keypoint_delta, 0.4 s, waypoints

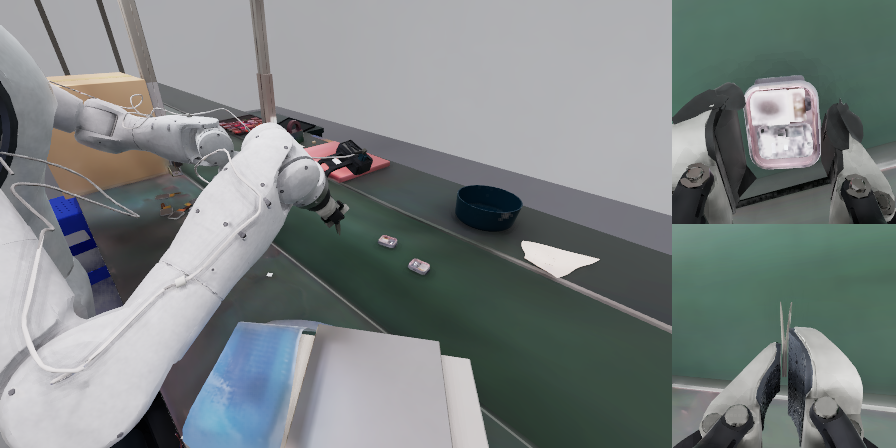R 2 331 573, 33 69 65, 63 35 -69, 3. L -178 438 772, 45 87 22, 44 0 -90, 37. Camera 484, 0 53 85, 100 -1 0

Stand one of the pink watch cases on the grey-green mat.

R452530477484484518475489526 L435500493486500528520500463
